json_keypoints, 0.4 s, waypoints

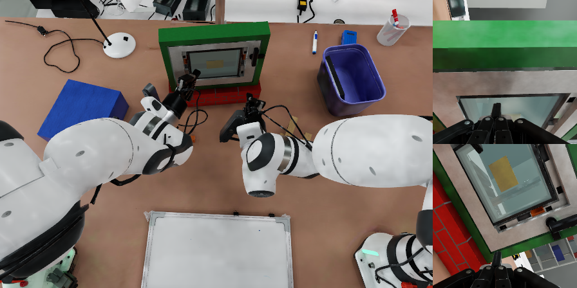R 486 -107 161, 98 3 -19, 19 -40 90, 0. L 558 71 185, 88 -48 4, -4 2 100, 0. Camera 0 2 927, 38 0 -93, 1 -100 1
{"right": {"points": [368.6, -111.6, 183.8, 484.5, -103.4, 151.9, 488.2, -111.3, 169.8]}, "left": {"points": [453.2, 128.6, 179.4, 558.0, 71.4, 195.0, 558.8, 71.0, 174.6]}}

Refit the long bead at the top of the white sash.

{"right": {"points": [358.2, -121.8, 189.7, 473.7, -114.9, 156.6, 477.6, -122.7, 174.5]}, "left": {"points": [453.9, 127.9, 179.2, 558.7, 70.6, 194.5, 559.5, 70.2, 174.5]}}
